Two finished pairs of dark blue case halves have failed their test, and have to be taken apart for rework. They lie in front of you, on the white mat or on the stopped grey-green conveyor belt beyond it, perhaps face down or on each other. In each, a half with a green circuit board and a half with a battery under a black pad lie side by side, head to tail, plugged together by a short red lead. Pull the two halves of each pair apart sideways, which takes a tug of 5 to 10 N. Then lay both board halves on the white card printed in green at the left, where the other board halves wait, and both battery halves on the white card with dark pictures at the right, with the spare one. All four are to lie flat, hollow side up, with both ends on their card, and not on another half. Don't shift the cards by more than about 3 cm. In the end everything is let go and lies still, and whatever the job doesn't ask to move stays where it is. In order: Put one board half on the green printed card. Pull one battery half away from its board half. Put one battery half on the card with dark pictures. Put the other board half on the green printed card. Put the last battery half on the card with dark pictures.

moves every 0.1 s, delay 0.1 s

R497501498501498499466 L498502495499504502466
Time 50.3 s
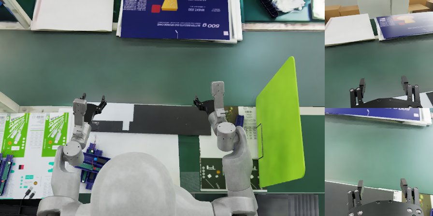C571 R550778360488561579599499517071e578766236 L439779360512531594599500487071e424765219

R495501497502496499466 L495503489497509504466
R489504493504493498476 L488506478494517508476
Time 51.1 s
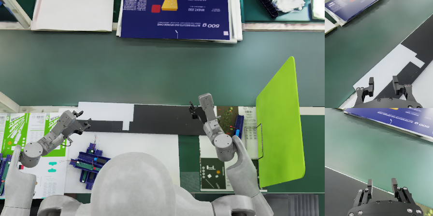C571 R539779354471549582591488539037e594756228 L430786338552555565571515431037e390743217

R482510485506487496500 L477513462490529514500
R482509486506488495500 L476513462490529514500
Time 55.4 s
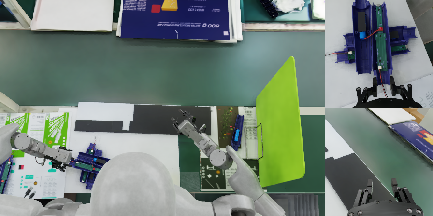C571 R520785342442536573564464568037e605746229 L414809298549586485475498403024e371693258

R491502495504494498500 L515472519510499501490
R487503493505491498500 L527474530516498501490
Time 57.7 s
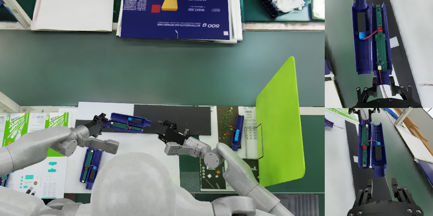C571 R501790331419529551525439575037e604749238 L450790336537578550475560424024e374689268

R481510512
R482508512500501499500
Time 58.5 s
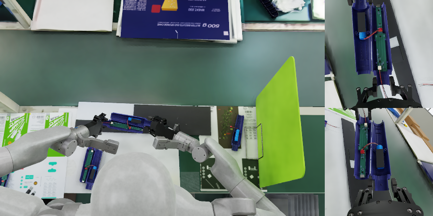C571 R492795337420531551525439575034e596757243 L450790336537578550475560424024e374689268

hold
hold
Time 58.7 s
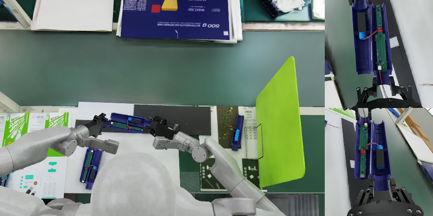C571 R492795337420531551525439575032e596757243 L450790336537578550475560424024e374689268

hold
R500501500500500500468
R500501500500500500468
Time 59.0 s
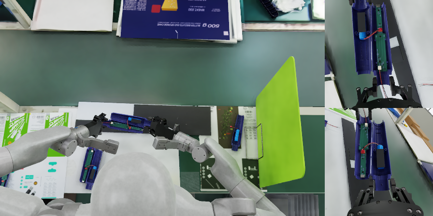C571 R492795337420531551525439575028e596757243 L450790336537578550475561424024e374689268

R500501500500500500477
R500501500500500500477
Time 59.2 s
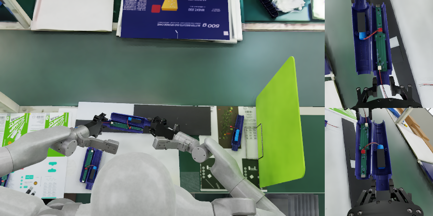C571 R492795337420531551525439575024e596757243 L450790336537578550475561424024e374689268

R500500500500500500477
hold
R501499502 L500501498
R502497504 L499503496
R503494508 L498506492
R504491512 L497508489e495510489
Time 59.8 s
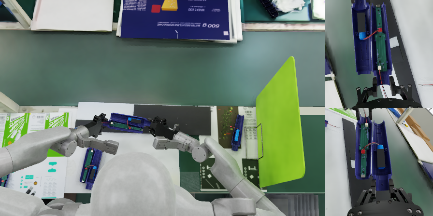C571 R492795337419531550524440576024e596757243 L450790335537578551475561425024e374689267

R505489513 L497509488e495510489
R506488515 L497510488
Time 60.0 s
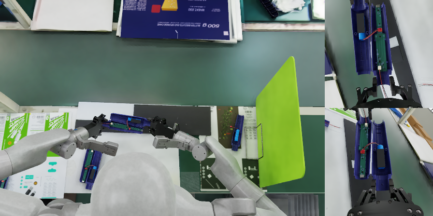C571 R492794338419532550524440576024e596757244 L449791334537577551475562425024e373691265

R503494507 L499504495
R501497503 L500502498
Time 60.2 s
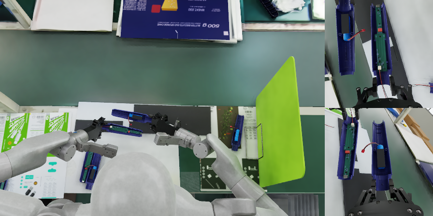C571 R493793340420531551525439576024e596757245 L449793332537578550475561425024e373692264

R501498502
R501498502
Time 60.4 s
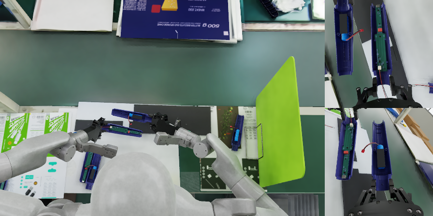C571 R493793341420531551525439575024e596757245 L449793332537578550475561425024e373692264

R501498502
R501498501
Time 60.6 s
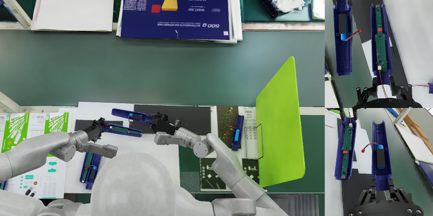C571 R493792341420531551525439575024e596757245 L449793332537578550475561424024e373692264

hold
hold
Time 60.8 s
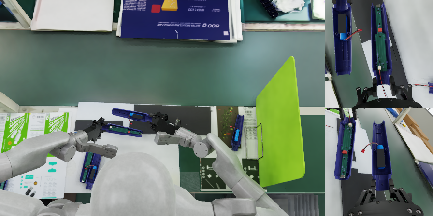C571 R493792341420531551525439575024e596756245 L449793332537578550475561425024e373692264

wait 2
R506501499498503501490 L493501498499497498490
R512502497497507502490 L487502496498493497490
R527506492493515504490 L472504492495484493490
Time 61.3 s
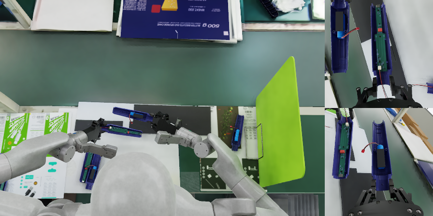C571 R495792341421530553528440575024e596756244 L447793331537578551478560423024e372693262

R538509487490521507490 L461505488494478490490
R547513482488525508490 L452506486493473488490
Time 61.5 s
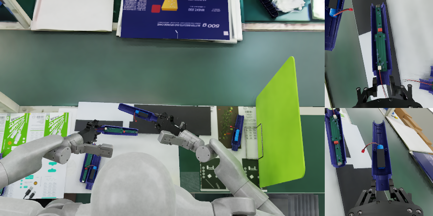C571 R501792341427530562540445574024e598754238 L441795329535578552491558419024e370696253

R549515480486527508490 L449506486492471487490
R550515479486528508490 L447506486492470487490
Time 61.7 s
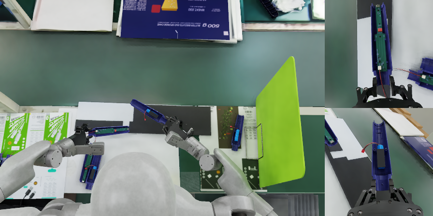C571 R511794339438531572556454569021e599752229 L432796325531579553511552415024e370703237

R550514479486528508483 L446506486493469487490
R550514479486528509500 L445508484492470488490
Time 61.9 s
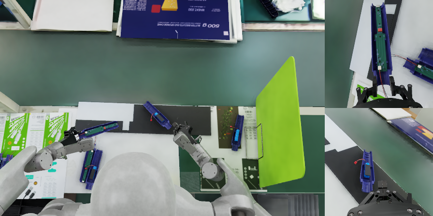C571 R522796336452535580572463559000e599749220 L421797323527579555533545417024e373709223

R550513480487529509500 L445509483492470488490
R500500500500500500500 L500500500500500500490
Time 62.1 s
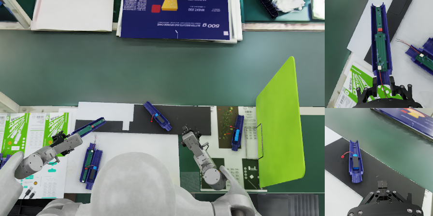C571 R532798332466540585585473546000e597746213 L411799319523580555554537424024e376712215

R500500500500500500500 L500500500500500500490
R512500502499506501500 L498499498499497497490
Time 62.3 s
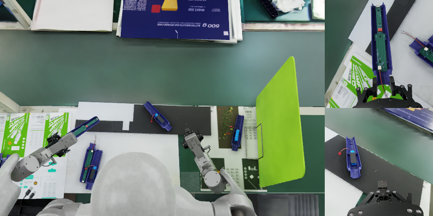C571 R532798332467540586585474545000e596746211 L410799319522580555555536425024e377713213

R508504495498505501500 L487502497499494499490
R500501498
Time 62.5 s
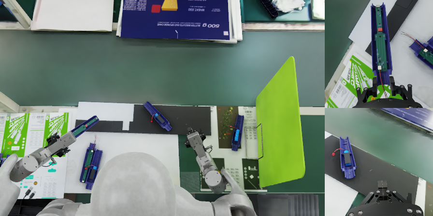C571 R535798332470541586587475542000e596746210 L409799319522581555558535426024e378713212

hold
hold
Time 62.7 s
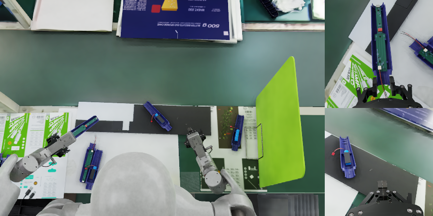C571 R535798332471541586588475542000e596746210 L408799319522581555559534427024e378713212

R497502499498499500537 L493499499499497498490
R495502500497498501537 L487499498498494497490
R489503500494495501529 L467503493496485494490
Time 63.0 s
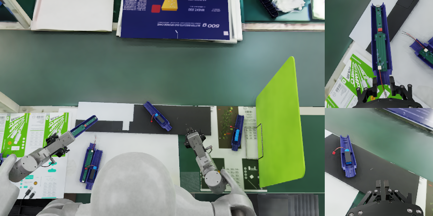C571 R534799331470542586587476542017e596746210 L407799318522581555561533428024e378714211

R485504500491494501510 L452506489494477491490
R481503502490493501500 L439509487492471489490
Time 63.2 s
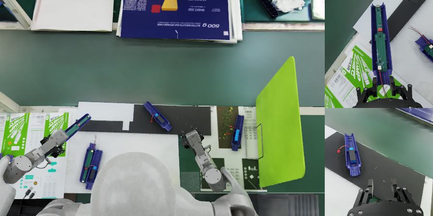C571 R532800331467547582586480547036e596747212 L400800317519582554571527435024e380715208

R479504502489492501500 L436509488492470488490
R479503503489492501500 L436510488493471489490
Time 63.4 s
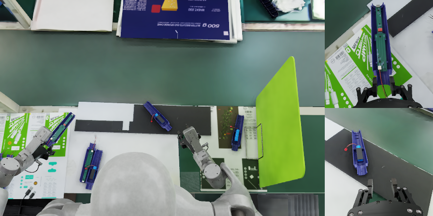C571 R528802331462553576584485553037e597748215 L388802314515584553585516450024e382717206

R480503504490492502500 L439511488493472490490e507519500
R481502504491493502500 L456516492495479492490e504518504
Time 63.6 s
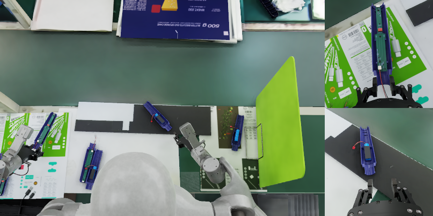C571 R524803331457559568581490559037e597750220 L375804311511586550594507467024e383719205

R484504503491493501500 L471520498498486494490
R487502503493495501500 L487522498499494497490
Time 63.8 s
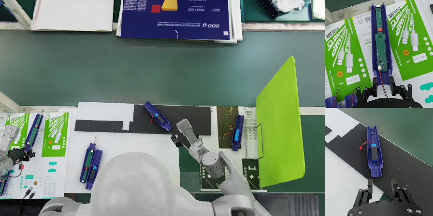C571 R520804331453563562577496563037e597752224 L367808309509587549598501480024e384723206

R492501504496497500500 L496519501
R495501502 L500512502
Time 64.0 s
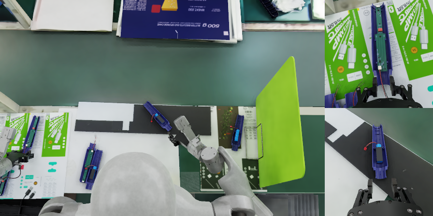C571 R518804331451566557576499566037e596754227 L365812309509587549599499484024e384725207

L499506502
L499501502500500501516
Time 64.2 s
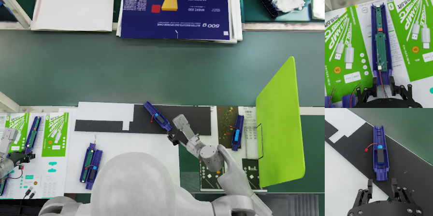C571 R517804332451566557575499566037e596754228 L366814309509587549599499484024e384725208

L499500501500500501516
L500499501500500500514
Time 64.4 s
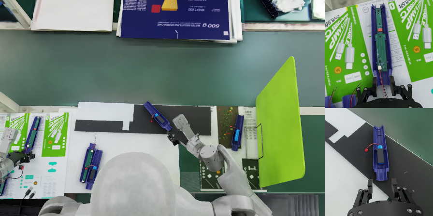C571 R517804332451566557575499566037e596754229 L365815309508587549599499484030e384725208

hold
hold
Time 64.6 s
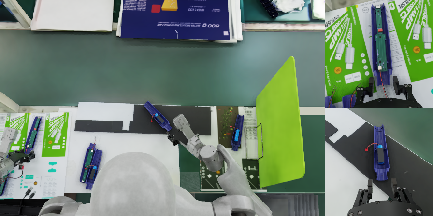C571 R517804332451566557575499566037e596754229 L365814309508587549599500484038e384725208

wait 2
R499504501 L500495500
R497507503 L500490500
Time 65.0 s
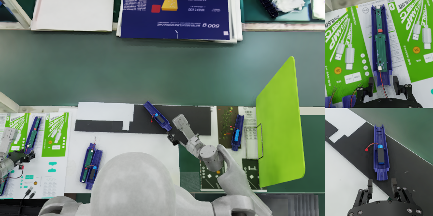C571 R517805331451566556575500566037e596755229 L365814309508587549599500484039e384725208

R495512507499500501500 L505481500499502501500
R493514510 L509475500498503501500
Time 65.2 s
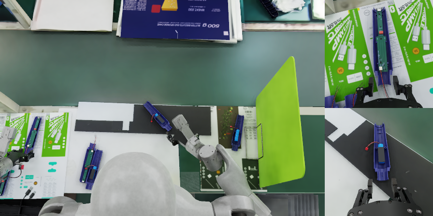C571 R516807332450567556575500566037e595755230 L365811309508587549599500484039e384724208

R493514510 L525480503492509503500
R493513509 L540489504486514505500
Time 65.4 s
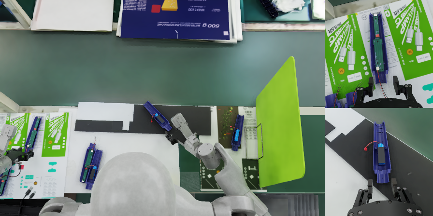C571 R515810334450567555575501566037e594757231 L368807309509589545598500481039e382722208

R495511506 L555496508483520507500
R497509504 L562501508481522507500
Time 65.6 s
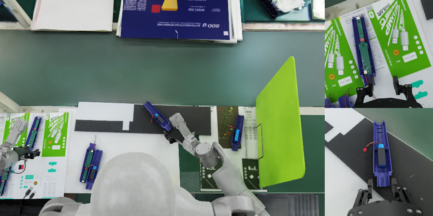C571 R514813335450567555575501566037e592758233 L377805310509594534596501470039e378718214

R498507502 L566500508486516504500
R499505502 L563498506491508502500
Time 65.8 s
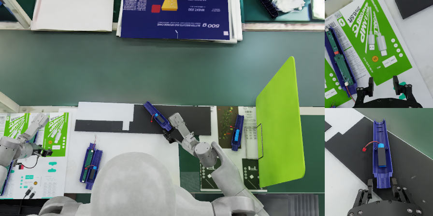C571 R513815336450567555575501566037e591759233 L390806311509597521591500458039e373715224

R500502501500500500494 L564496501500495496500
R500501501500500500494 L563493502508486493500e521550479
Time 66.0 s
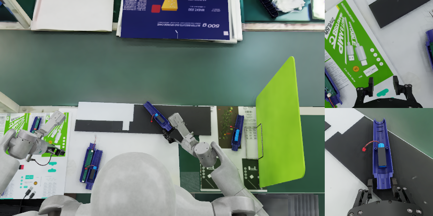C571 R513815336450566555575501566036e591759233 L402806312508598516590499457039e373717230

R500501500500500500465 L568495497510482488500e530553468
R500501500500500500468 L562495496510481489500
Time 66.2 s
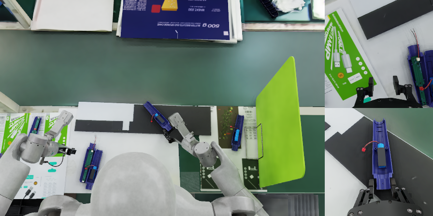C571 R513815336450566555575501566028e591759234 L414804312512597523594497467039e378727225

R500501500500500500477 L549496495507486491500
R500501500500500500477 L534498496504491493500e515514486
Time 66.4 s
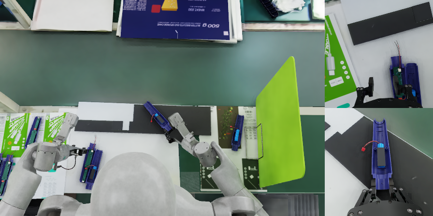C571 R513815336450566555575501566024e591759234 L424803311514594531597492478039e384737219

R500501500500500499477 L516499499503496497500e499496497
R501500500 L504501497
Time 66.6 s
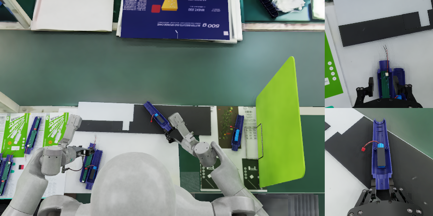C571 R513815336450566556575501566024e591759234 L430803311516593534598489484039e388740217

R501500499 L501500498
hold
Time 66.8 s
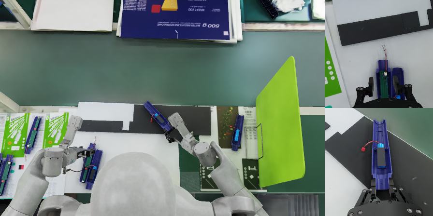C571 R513815336450567556575501566024e591759234 L431803311516592535598489484039e387739217

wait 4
R500495500 L501502503
R500490500 L502504505
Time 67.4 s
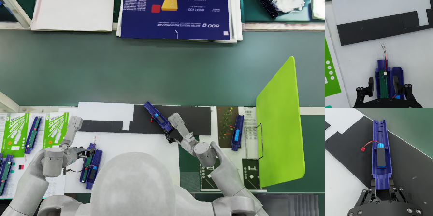C571 R513815336450567555575501566024e591759234 L431803310516592535598489483039e387739217

R506482500501503501490 L503507510e488494518
R512475499501506501490 L504510514e485492524
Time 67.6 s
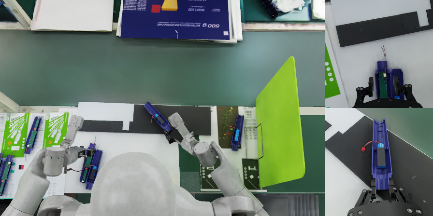C571 R513814335451568555575501566024e591759233 L431804311516592534598489483039e387740217

R530479492501514500490 L501512512
R544485488501522500490 L503512510
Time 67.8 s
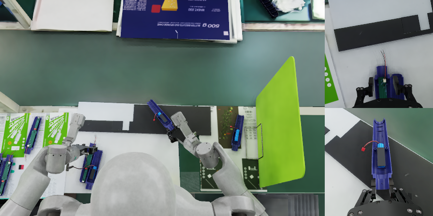C571 R518809335455567559580500561024e592758229 L432806314516592535598489484039e384738223

R554494480500528501490 L502513507e492495515
R558497478500530502490 L503514506e490491515
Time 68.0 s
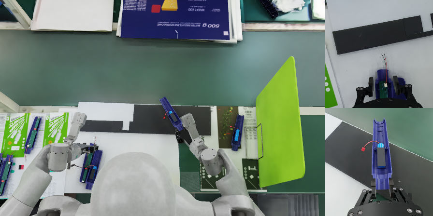C571 R528806333466566567589499546024e590755220 L433809316516592535598489484039e383738225

R561501476499531502490 L499513503
R562502476499532501490 L500510503
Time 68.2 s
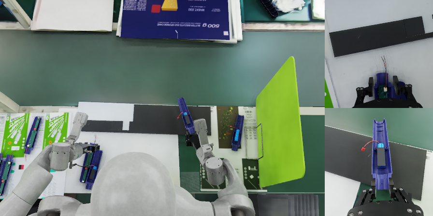C571 R541805330481566573597499526024e585753209 L433811317516592535598489484039e382737228

R559503478500530501490 L500508502
R556505480501529501490 L501508502e497497506
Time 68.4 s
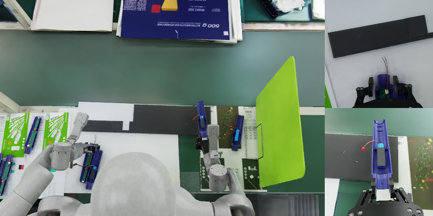C571 R553806325498566575600499504024e579750200 L433813317516593534598489483039e381737229

R542512486500521501490 L501507501e495495507
R526519490500514501490 L499505501
